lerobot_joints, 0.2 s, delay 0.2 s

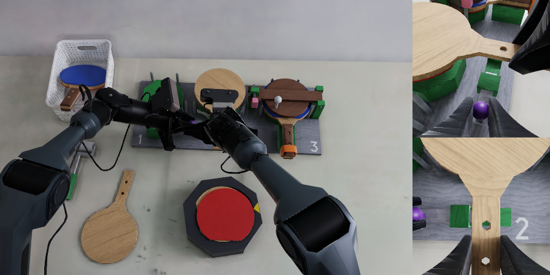R joints 33 125 -96 -15 45 42, 456 -60 91, 43 4 -90, 1 -100 -4, 24. L joints -14 139 -102 -66 52 103, 485 13 84, 18 -79 -59, -98 -22 0, 16. Camera -2 -50 946, 46 2 -89, 4 -100 0
{"right_j1.pos": 33.1, "right_j2.pos": 124.6, "right_j3.pos": -95.6, "right_j4.pos": -15.4, "right_j5.pos": 44.7, "right_j6.pos": 42.0, "right_grip.pos": 24, "left_j1.pos": -14.2, "left_j2.pos": 139.1, "left_j3.pos": -101.7, "left_j4.pos": -66.4, "left_j5.pos": 52.3, "left_j6.pos": 103.0, "left_grip.pos": 16}

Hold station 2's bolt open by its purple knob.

{"right_j1.pos": 33.5, "right_j2.pos": 125.8, "right_j3.pos": -96.8, "right_j4.pos": -16.1, "right_j5.pos": 45.3, "right_j6.pos": 43.0, "right_grip.pos": 0, "left_j1.pos": -14.0, "left_j2.pos": 138.9, "left_j3.pos": -101.3, "left_j4.pos": -66.1, "left_j5.pos": 52.7, "left_j6.pos": 102.9, "left_grip.pos": 9}
